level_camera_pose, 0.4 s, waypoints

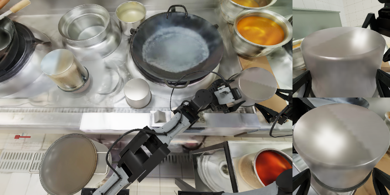R 444 512 222, -53 35 78, 76 -22 61, 88. L 338 515 257, 95 -8 31, 32 20 -92, 89. Camera 709, -4 91 42, 100 5 0
R611628306447535578576478561088 L585629314595492531532520408089

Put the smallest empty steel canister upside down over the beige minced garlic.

R605626312441529575573479565086 L590627310597493525526518405086
